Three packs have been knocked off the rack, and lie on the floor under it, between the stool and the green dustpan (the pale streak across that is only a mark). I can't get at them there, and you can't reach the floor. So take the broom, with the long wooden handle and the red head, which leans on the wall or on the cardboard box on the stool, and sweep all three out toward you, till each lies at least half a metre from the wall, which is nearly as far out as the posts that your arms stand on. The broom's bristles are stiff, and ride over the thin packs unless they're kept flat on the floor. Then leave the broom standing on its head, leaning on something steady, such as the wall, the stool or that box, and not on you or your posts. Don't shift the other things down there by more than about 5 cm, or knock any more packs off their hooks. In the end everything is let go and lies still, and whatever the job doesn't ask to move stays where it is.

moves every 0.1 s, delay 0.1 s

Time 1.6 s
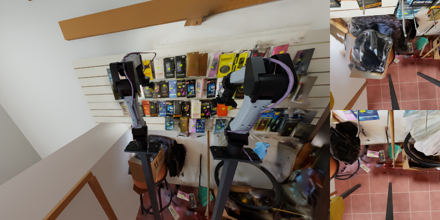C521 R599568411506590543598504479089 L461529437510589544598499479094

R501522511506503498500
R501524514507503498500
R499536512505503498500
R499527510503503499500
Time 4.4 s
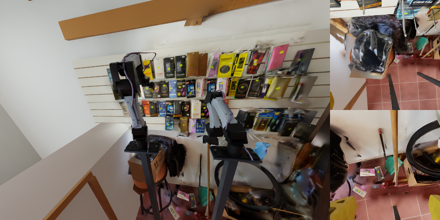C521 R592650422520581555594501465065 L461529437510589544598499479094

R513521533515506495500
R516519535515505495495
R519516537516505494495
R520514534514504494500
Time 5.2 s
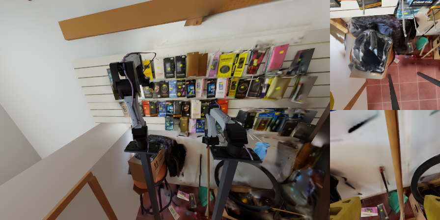C521 R600664444530561574591504459058 L461529437510589544598499479094

R515502525510501493493
R514501523509501494500
R513501518508501494500
R512501513507501495500
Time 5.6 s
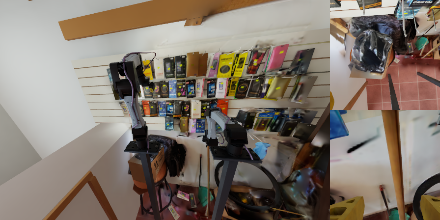C521 R604666454533551579591504460051 L461529437510589544598499479094

R509501507505501496500
R507501505504501497500
R507500506504501497500
R507500507504501497500
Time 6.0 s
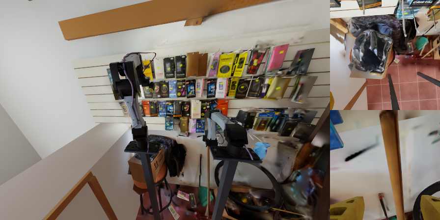C521 R606666457534547581592503460051 L461529437510589544598499479094

R508500507504501497500
R508501506504501497500
R507502505504501498500
R506502502503500498500
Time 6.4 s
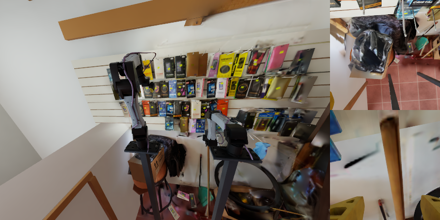C521 R607666460535544583591503460051 L461529437510589544598499479094

R504501499
R503500498
R502499499
hold
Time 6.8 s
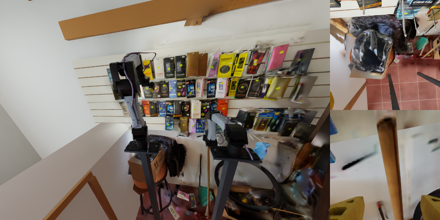C521 R608667461536543583591502459051 L461529437510589544598499479094

hold
hold
hold
hold
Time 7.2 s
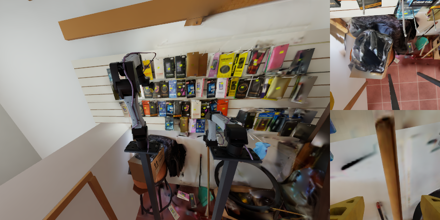C521 R608667460536542583591502460051 L461529437510589544598499479094

hold
hold
hold
hold
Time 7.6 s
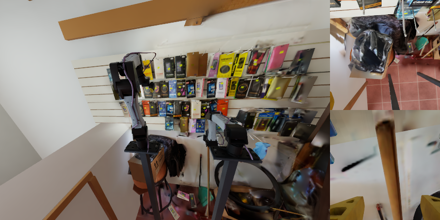C521 R608666461536541584591502460051 L461529437510589544598499479094

hold
R505504513500500498500
R511508526500500495500
R512510528499500494500
R513514526496499494495
R512520524494499493495
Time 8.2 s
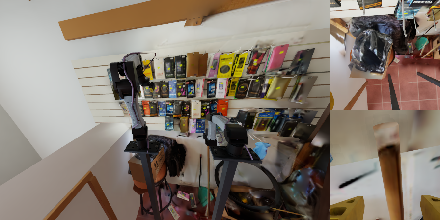C521 R611665470538534586592500460050 L461529437510589544598499479094

R510522520493499495490
R508520516493499497490
R503517505493499499490
R501514500494499500490
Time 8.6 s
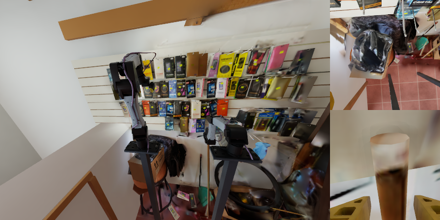C521 R615668478539532586592495460038 L461529437510589544598499479094

R499512497494500501490
R499510497495500501490
R499508497496500501490
R499506498497500501490
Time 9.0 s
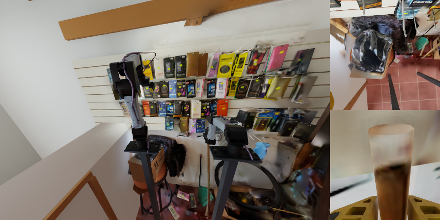C521 R615670478539535585592494460025 L461529437510589544598499479094

R499505498498500500490
R499505498498500500495
R499505498498500501495
R498503490497500501495
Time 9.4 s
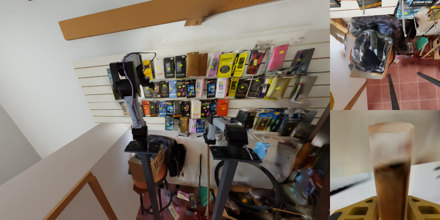C521 R615670478539535585592494461022 L461529437510589544598499479094

R496501482496500502505
R494499468495500503500
R493496460493501504500
R494498468494501504500
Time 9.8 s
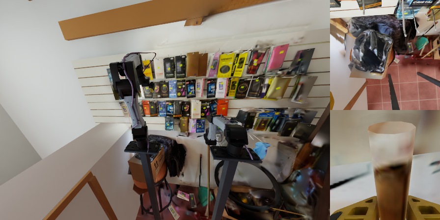C521 R614669472539536585592494461022 L461529437510589544598499479094

R494498468492501505500
R494498465490501506500
R494498469491501505500
R494498467489501506500
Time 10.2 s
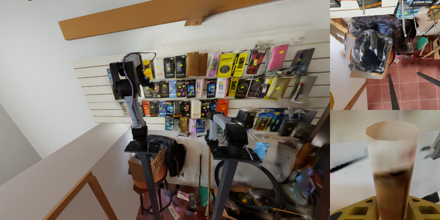C521 R613667461538543582592494460022 L461529437510589544598499479094

R494499464487501507500
R494499466488501507500
R494498464486501508500
R493499462483501509500
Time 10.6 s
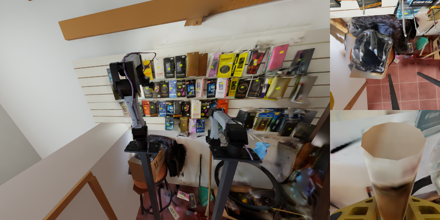C521 R611665452537552577591495460022 L461529437510589544598499479094

R494499467485501508500
R493499464483502509500
R493499462482502510500
R494499466484501509500
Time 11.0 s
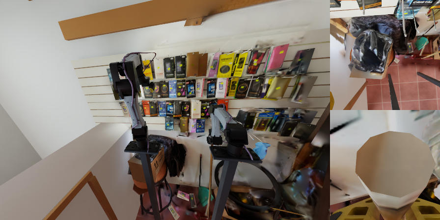C521 R609664441533565569591496460022 L461529437510589544598499479094

R494499463483502509500
R493499461482502510500
R493499465484502508500
R493499461485502508500
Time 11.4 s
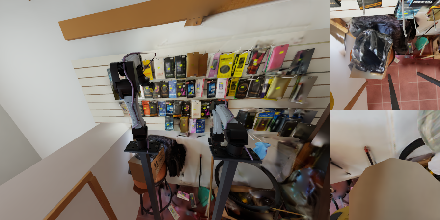C521 R607663431528577557591497459022 L461529437510589544598499479094

R492498458486502508500
R493498461488502507500
R493498459489502507500
R493497459490502506500
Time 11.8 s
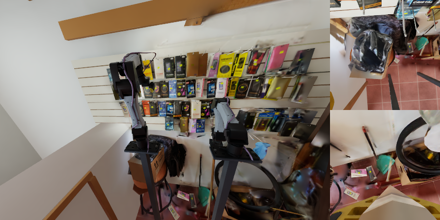C521 R605662421524584549591498459022 L461529437510589544598499479094

R492496456490502506500
R492495457491501505500
R493492466494501504500
R495490472496501503500
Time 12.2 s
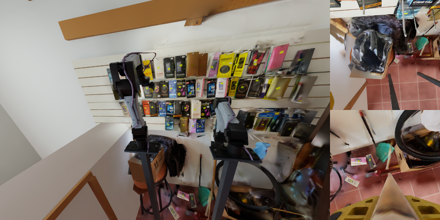C521 R603662410520589542591499458022 L461529437510589544598499479094

R496487480
R498485487
R501480499504500499500
R504475509506500497500
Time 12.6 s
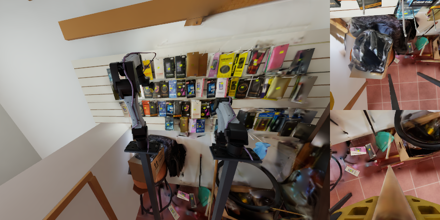C521 R601661401517592536591499458022 L461529437510589544598499479094

R506469518509500494500
R507465526511500492500
R503467528513499492500
R499470528513499493500
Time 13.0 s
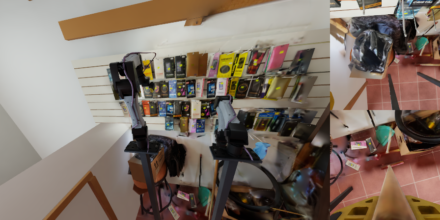C521 R599658399516593534591500459022 L461529437510589544598499479094

R490474524512497493500
R483477520510496495500
R474479515509494495500
R469481510508494496500
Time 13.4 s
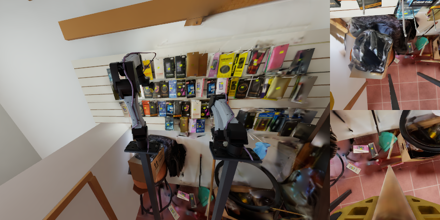C521 R594655402515591539594498466022 L461529437510589544598499479094

R466483507507493497500
R466484505507493498500
R466485506507493498500
R465485506507492497500
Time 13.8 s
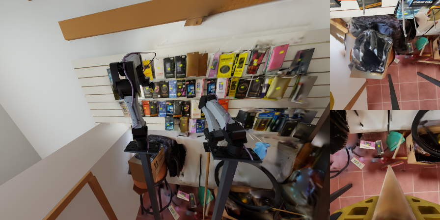C521 R580654401509591541598499480022 L461529437510589544598499479094

R474485509508494497500
R474485509508494497500
R472485510509493497500
R472485512509492496500
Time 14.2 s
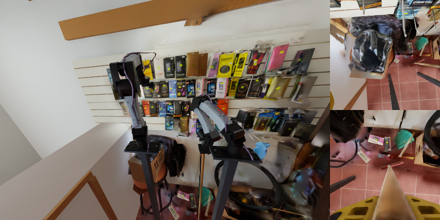C521 R568654399502591540600500493022 L461529437510589544598499479094

R467486512509490496500
R464486513509489497500
R468485513509491498500
R464485512509489499500
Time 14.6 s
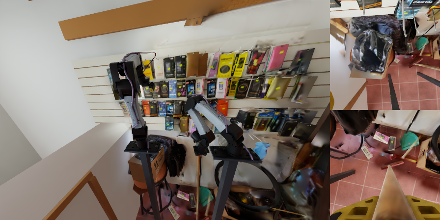C521 R557654397498591540599498510022 L461529437510589544598499479094

R461485511509488500500
R466486512509490501500
R463486510509488501500
R460485510508486501500
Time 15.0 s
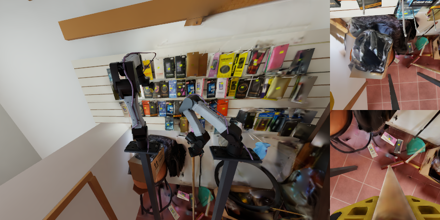C521 R546654396491591541597498525022 L461529437510589544598499479094

R465485510508488501500
R460485508507485501500
R457486507507483502500
R464486507507486501500
